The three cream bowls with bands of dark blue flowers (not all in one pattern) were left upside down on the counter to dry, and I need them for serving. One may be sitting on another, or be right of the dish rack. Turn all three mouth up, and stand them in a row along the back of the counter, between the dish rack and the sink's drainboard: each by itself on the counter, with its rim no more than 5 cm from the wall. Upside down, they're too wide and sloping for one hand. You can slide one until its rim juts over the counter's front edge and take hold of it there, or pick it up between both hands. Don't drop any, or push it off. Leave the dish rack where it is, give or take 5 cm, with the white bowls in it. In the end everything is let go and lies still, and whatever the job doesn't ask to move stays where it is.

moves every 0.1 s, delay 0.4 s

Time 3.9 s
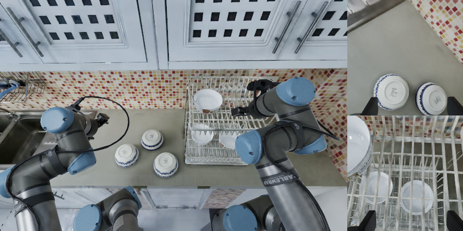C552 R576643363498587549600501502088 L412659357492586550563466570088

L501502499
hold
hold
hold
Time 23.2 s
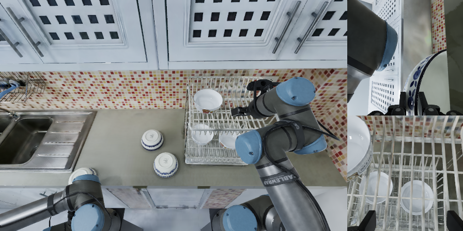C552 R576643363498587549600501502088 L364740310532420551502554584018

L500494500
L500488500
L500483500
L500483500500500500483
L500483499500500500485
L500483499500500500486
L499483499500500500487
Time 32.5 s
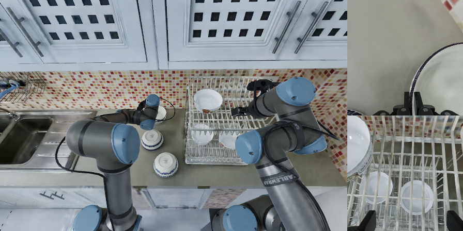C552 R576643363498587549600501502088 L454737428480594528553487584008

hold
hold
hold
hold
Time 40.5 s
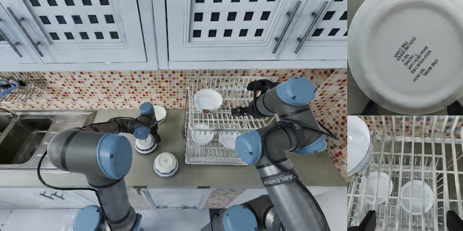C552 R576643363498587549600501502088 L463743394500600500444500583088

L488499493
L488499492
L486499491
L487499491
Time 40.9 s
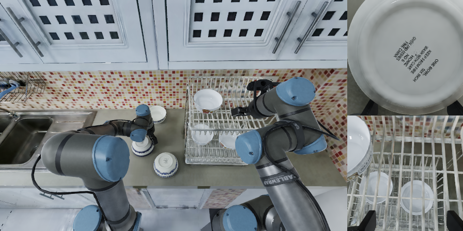C552 R576643363498587549600501502088 L458743391500600500444500583088

L486499492
L486499492
L486499492
L489499493
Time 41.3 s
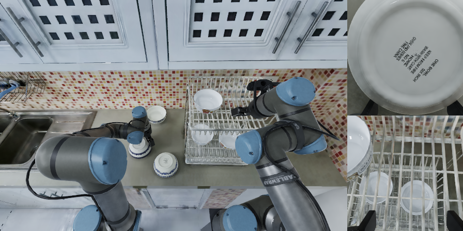C552 R576643363498587549600501502088 L454743388500600500444500583088

L488499493
L488499492
L486499491
L486499492
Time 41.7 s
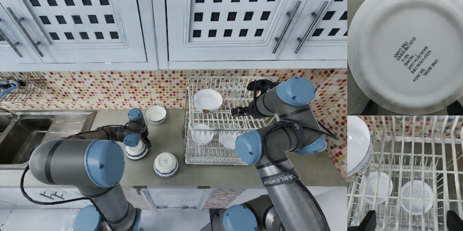C552 R576643363498587549600501502088 L449743385500600500444500583088

L486499492
L486499492
L486499491
L488499493
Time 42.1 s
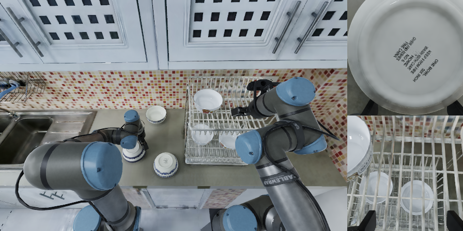C552 R576643363498587549600501502088 L445743382500600500444500583088

L489499493
L488500493
L486500491
L486500491
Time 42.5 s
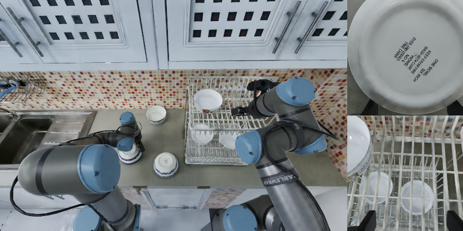C552 R576643363498587549600501502088 L439743378500600500444500583088

L486499491
L486499492
L486499491
L489499493
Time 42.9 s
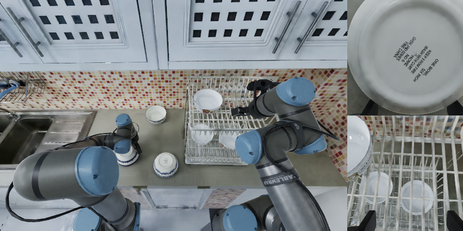C552 R576643363498587549600501502088 L435743375500600500444500583088

L488499493
L487499493
L486500491
L486500491
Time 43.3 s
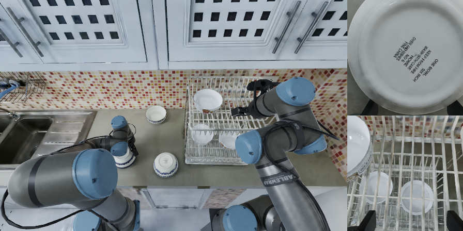C552 R576643363498587549600501502088 L430743372500600500444500583088

L486500491
L486499491
L486499491
L488499492
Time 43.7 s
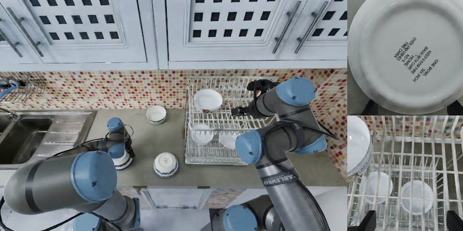C552 R576643363498587549600501502088 L425743369500600500444500583088

L488500492
L488500492
L486500491
L486499491
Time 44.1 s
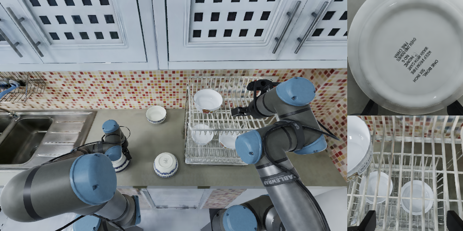C552 R576643363498587549600501502088 L421743366500600500444500583088

L486500491
L486500491
L486500491
L489499492
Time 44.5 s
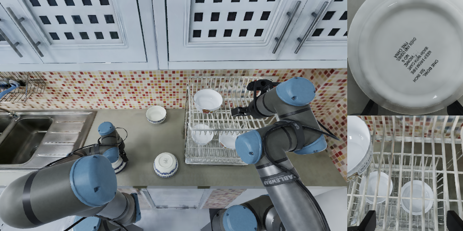C552 R576643363498587549600501502088 L416743363500600500444500583088

L489500492
L488500491
L486500490
L486499491
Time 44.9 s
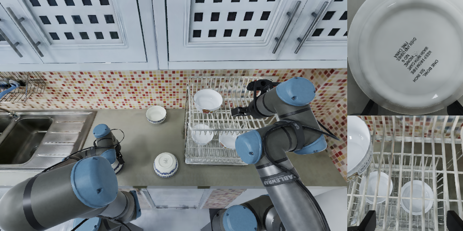C552 R576643363498587549600501502088 L411743359500600500444500583088

L486500491
L486500491
L486500490
L489499492
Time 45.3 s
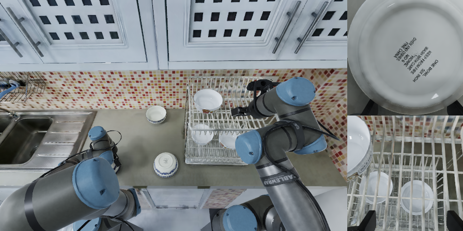C552 R576643363498587549600501502088 L407743356500600500444500583088

L489500492
L488500492
L486500490
L486499491
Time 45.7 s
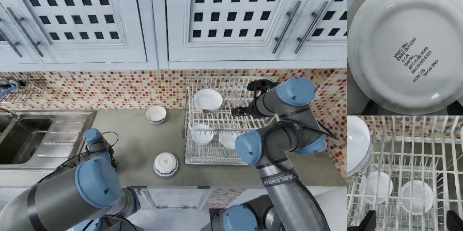C552 R576643363498587549600501502088 L402743353500600500444500583088

L486500491
L486500491
L487500490
L489500492
